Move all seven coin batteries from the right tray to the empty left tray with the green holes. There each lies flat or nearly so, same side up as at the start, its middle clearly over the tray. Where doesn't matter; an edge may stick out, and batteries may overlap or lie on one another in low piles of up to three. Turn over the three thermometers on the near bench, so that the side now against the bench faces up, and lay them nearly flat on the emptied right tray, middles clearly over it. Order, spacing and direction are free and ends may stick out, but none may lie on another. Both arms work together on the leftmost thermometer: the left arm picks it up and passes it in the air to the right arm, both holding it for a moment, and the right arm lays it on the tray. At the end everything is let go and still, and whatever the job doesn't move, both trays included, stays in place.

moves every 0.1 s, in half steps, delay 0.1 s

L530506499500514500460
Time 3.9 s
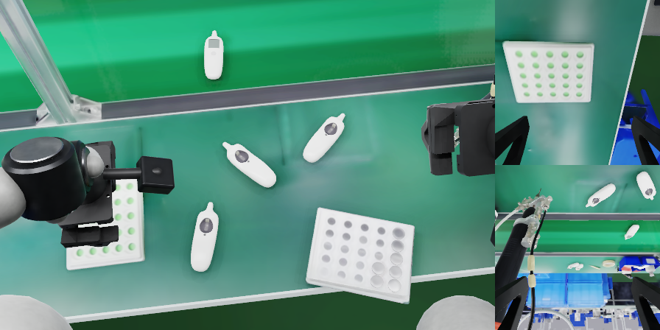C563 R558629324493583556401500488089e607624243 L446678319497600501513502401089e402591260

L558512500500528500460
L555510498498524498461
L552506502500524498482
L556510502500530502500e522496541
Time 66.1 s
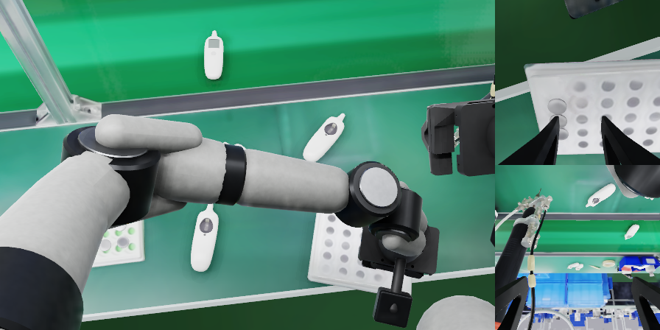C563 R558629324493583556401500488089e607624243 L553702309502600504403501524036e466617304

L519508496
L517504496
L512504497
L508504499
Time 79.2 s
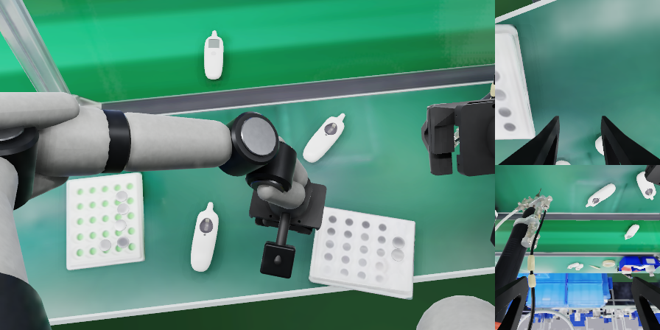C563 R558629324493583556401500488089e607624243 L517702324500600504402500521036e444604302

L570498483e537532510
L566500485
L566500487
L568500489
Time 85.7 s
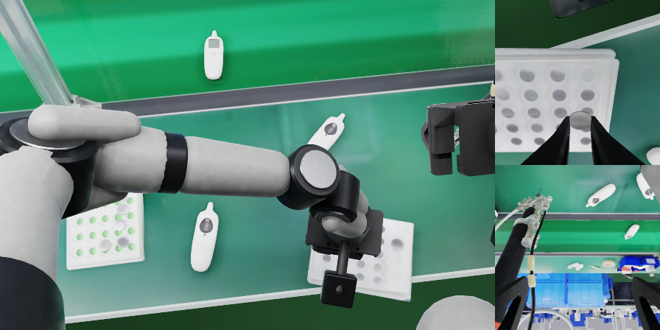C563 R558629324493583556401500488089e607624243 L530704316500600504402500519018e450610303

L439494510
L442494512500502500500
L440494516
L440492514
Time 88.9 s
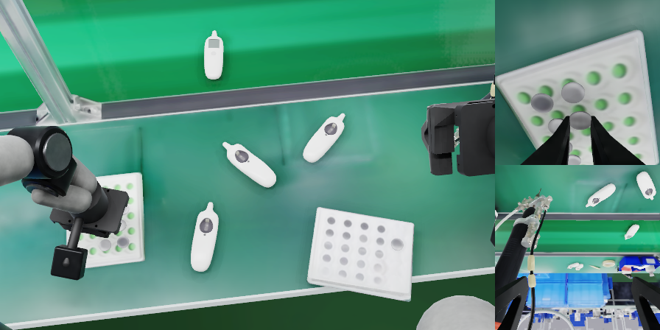C563 R558629324493583556401500488089e607624243 L440712326500600500402500520018e417594283

L504502515
L504502515
L506500517
L510498517
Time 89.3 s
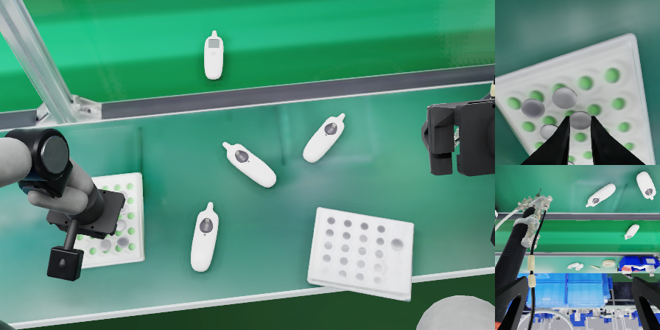C563 R558629324493583556401500488089e607624243 L438714326499600500402500520018e417595283

L512496515
L515496514
L515494514
L513494513
L513494513
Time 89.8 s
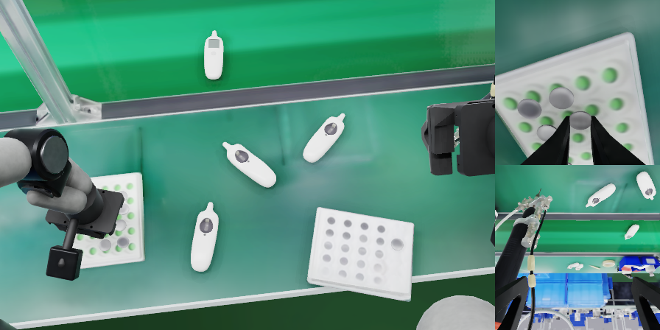C563 R558629324493583556401500488089e607624243 L439714327500600500402500520018e417595283

L511496509
L505498507
L504498504
hold
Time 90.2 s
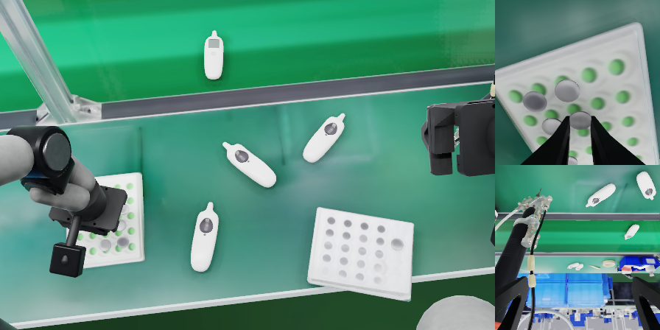C563 R558629324493583556401500488089e607624243 L440713328501600501402501520018e417595284

hold
hold
L500500500498500500520
L500500500498500500520
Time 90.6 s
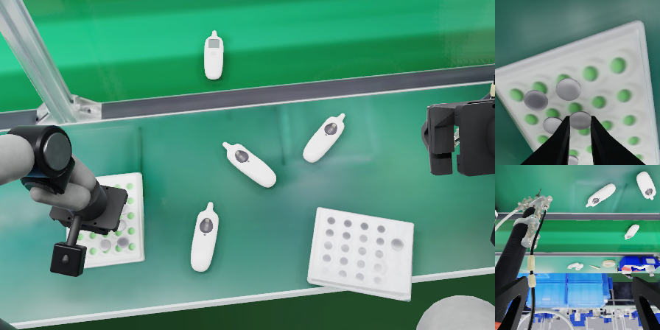C563 R558629324493583556401500488089e607624243 L440713328501600501402501520025e417595284

L500500500500500500512
hold
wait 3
L516464498
L532428497
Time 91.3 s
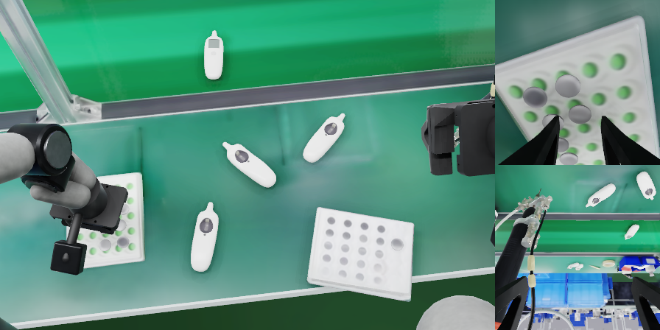C563 R558629324493583556401500488089e607624243 L441712328501600500402501520036e417594284

L552440500
L558474502
L563496491
L575498492
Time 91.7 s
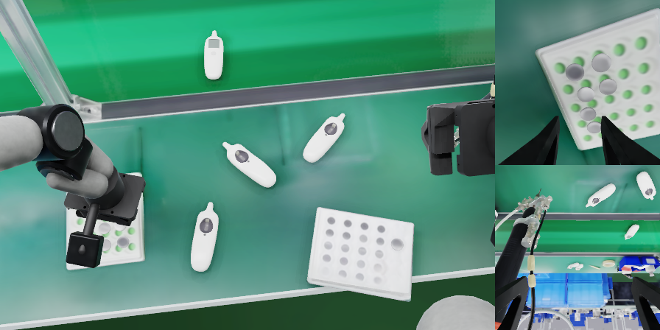C563 R558629324493583556401500488089e607624243 L452703328501600501402500520036e418589284

L575498494
L571498494
L573500494502502500500
L575500496
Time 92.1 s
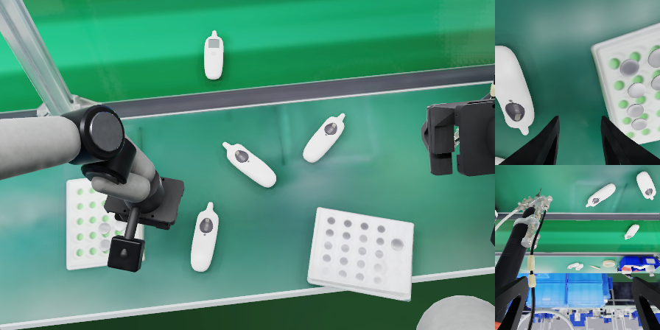C563 R558629324493583556401500488089e607624243 L466703327500600501402500521036e421591287

L575500492
L575498494
L575498494
L575498494
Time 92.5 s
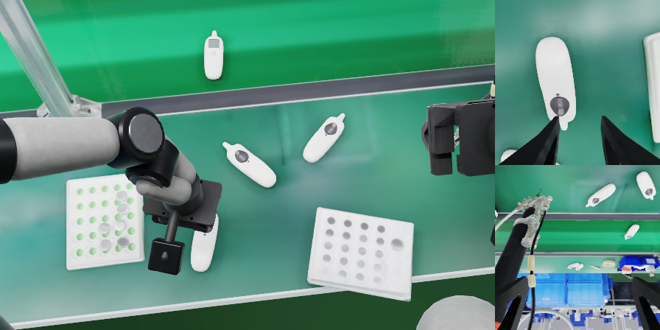C563 R558629324493583556401500488089e607624243 L480703326500600502402499521036e426593291

L577498492502502498500
L577500492
L574500490
L575498492
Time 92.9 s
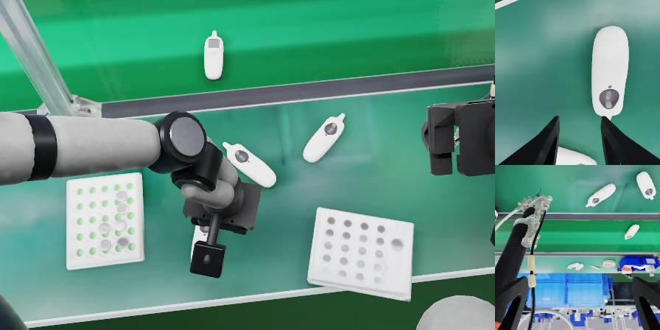C563 R558629324493583556401500488089e607624243 L494703325501600503402500522036e431597296

L575498492
L573498494
L569500495
L569500497
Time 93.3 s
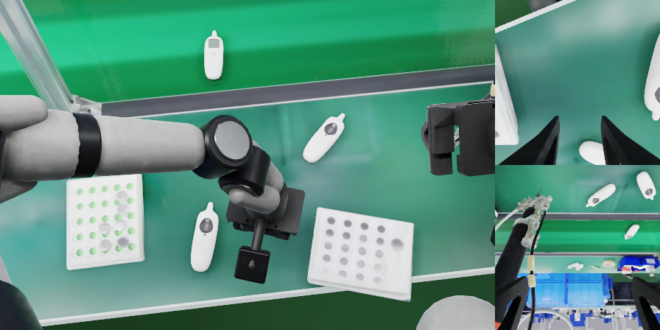C563 R558629324493583556401500488089e607624243 L509702323501600503403501522036e438601300

L571500496502500500500
L571500494
L571500494
L569498495
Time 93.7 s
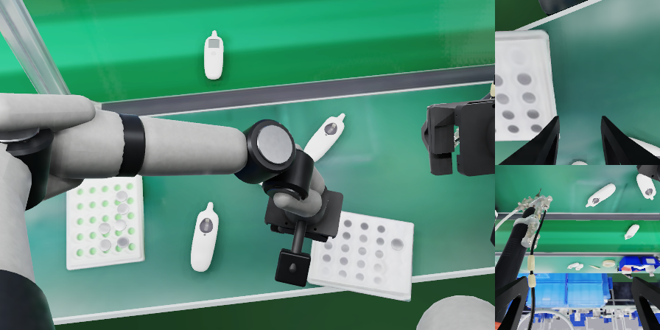C563 R558629324493583556401500488089e607624243 L523702322501600504403500523036e447606303

L571498496
L573500494
L571498494
L573498492500500500500
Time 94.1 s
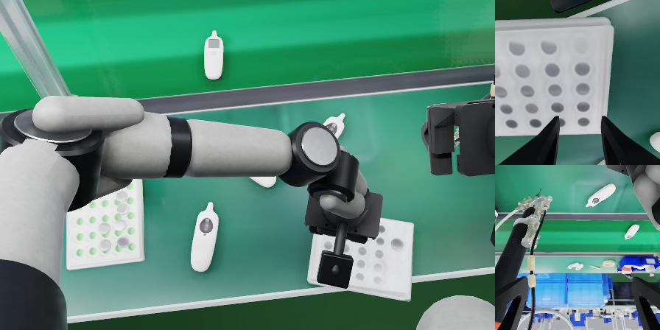C563 R558629324493583556401500488089e607624243 L537702321502600504403501523036e457610305

L573498494
L569498493
L561500492
L549504495
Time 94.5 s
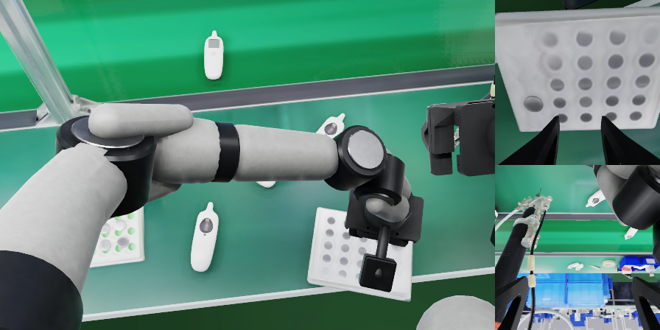C563 R558629324493583556401500488089e607624243 L550702320502600504403501523036e467614305

L538506498
L530504497
L526502499
L520502500
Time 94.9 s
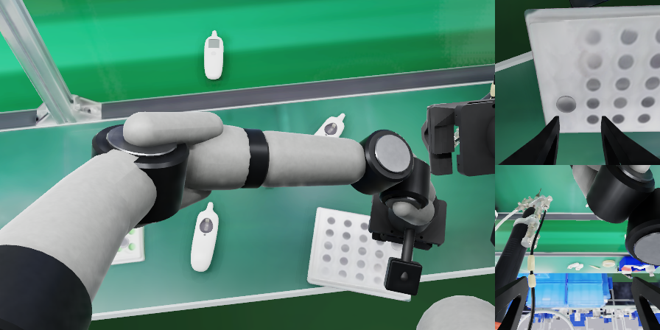C563 R558629324493583556401500488089e607624243 L557703319502600503403501522036e474616304

L514502501
L512502499
L506502501
L500504500
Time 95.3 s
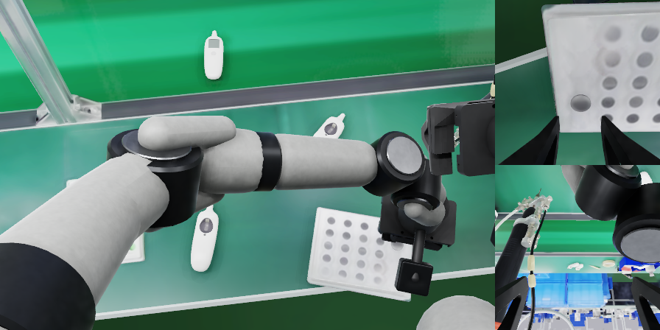C563 R558629324493583556401500488089e607624243 L560704319502600503402502522036e476617304

L496510500
L496514500
L498512498
L498506498
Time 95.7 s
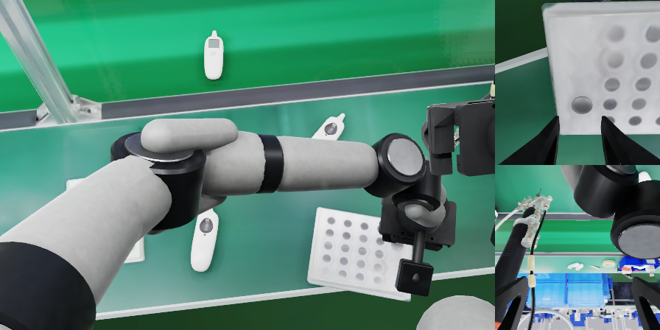C563 R558629324493583556401500488089e607624243 L560705319502600504402501521036e477618304

hold
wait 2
L498506496502502502500
L497510494
L495512493
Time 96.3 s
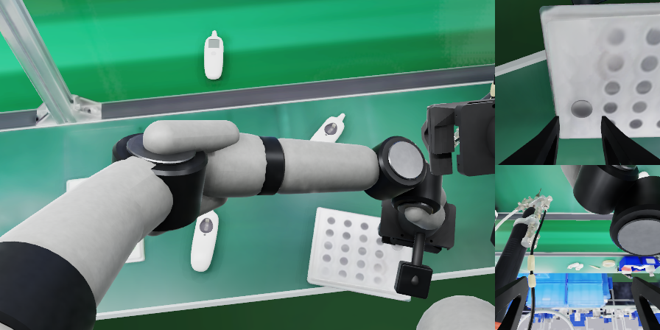C563 R558629324493583556401500488089e607624243 L559706318501600504403500523036e477618303

L494510495
L498510496
L500510498
L500510500
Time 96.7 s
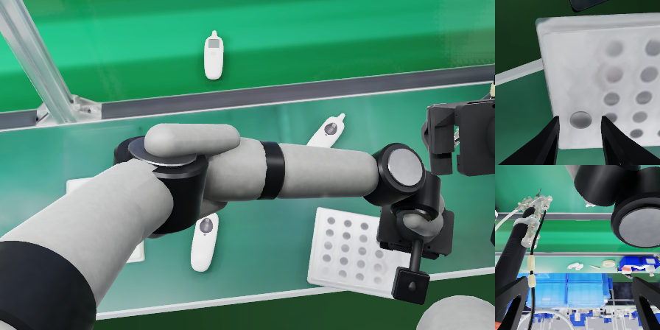C563 R558629324493583556401500488089e607624243 L559708317501600504403500524036e477619303

L500508502
L502506502
L502506502
L502506502
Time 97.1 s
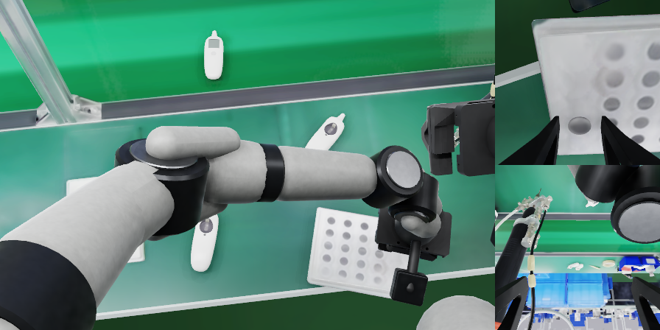C563 R558629324493583556401500488089e607624243 L559709317501600504403500523036e477619303

L500504502
L498504500
L498504500
L498504500
L498504500
hold
L500502500500500500479
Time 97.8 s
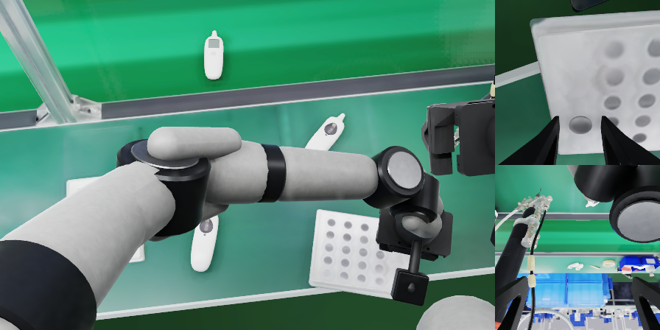C563 R558629324493583556401500488089e607624243 L559709317501600504403500523036e478620303

L500502500500500500479
L498504502500500500489
L498502502
hold
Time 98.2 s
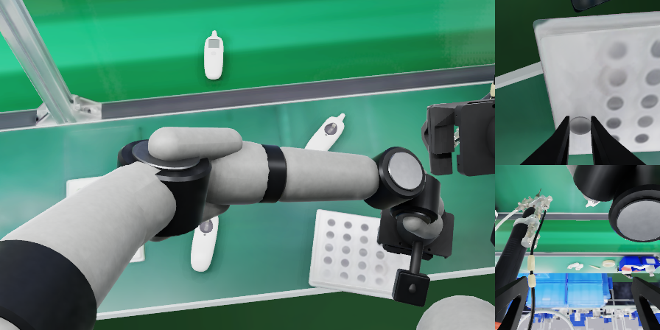C563 R558629324493583556401500488089e607624243 L560709317501600504403500524018e477619303

hold
L498492502
L498482502
L469474507
L442468512
L436472515
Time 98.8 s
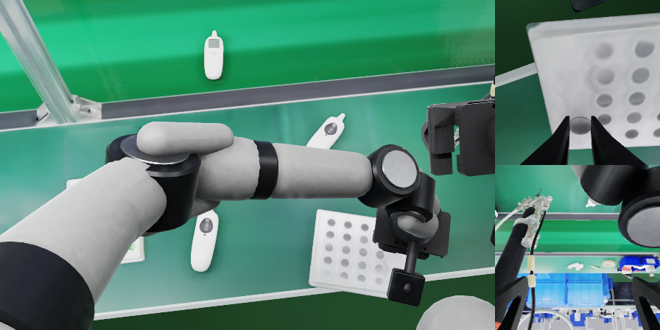C563 R558629324493583556401500488089e607624243 L555705317502600504403501525018e472617304

L432482519
L432486515
L436488515
L432492515
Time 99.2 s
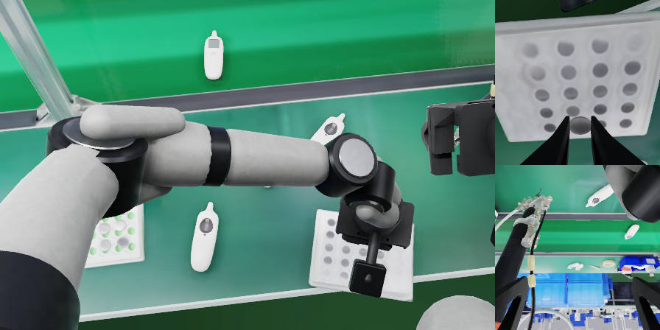C563 R558629324493583556401500488089e607624243 L541704321500600505403499523018e461612305

L431492509496500500500
L435494509
L433496509
L431496507
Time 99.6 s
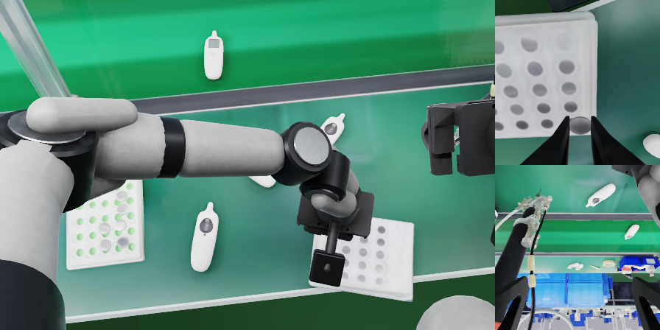C563 R558629324493583556401500488089e607624243 L527704323501600504402500522018e451608304

L435496507
L432496511
L432494511
L435496509
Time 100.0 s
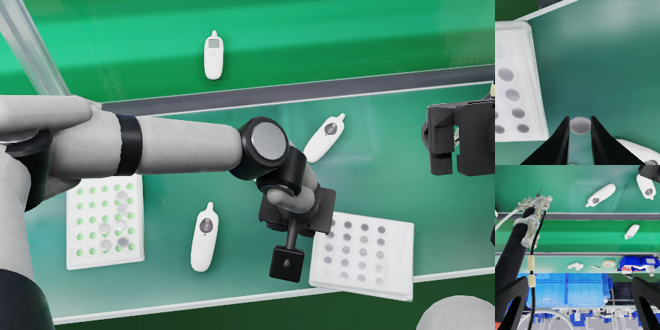C563 R558629324493583556401500488089e607624243 L514704324501600503402500522018e442604301

L432496511
L433494509
L435494509498502502500
L434494511
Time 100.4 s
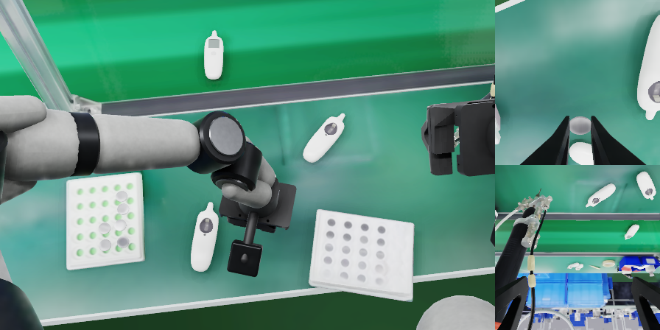C563 R558629324493583556401500488089e607624243 L500704326500600502402500522018e435600298

L432496511
L432496513
L430496511
L430496515
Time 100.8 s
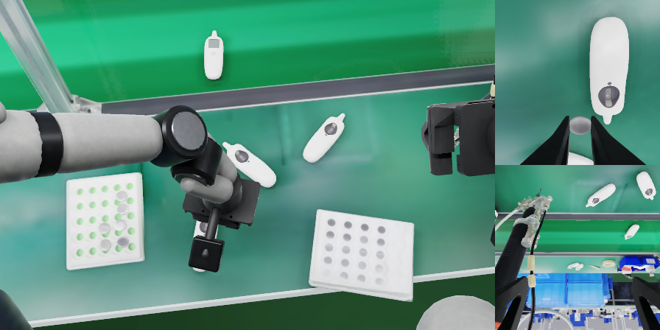C563 R558629324493583556401500488089e607624243 L488705328501600502403501523018e430597295

L430496515
L428496514
L428496512
L428498512498500500500
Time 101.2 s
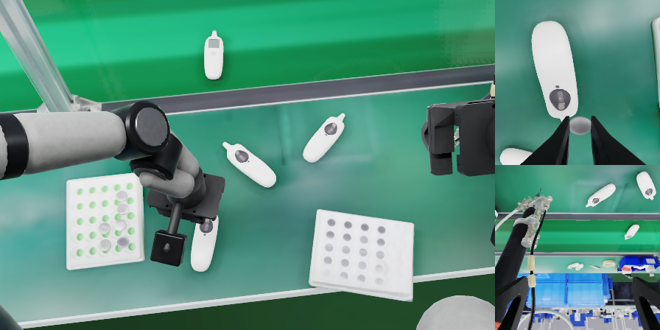C563 R558629324493583556401500488089e607624243 L474705330501600502403501524018e425594291

L428498512
L430496515
L434494513
L432498515
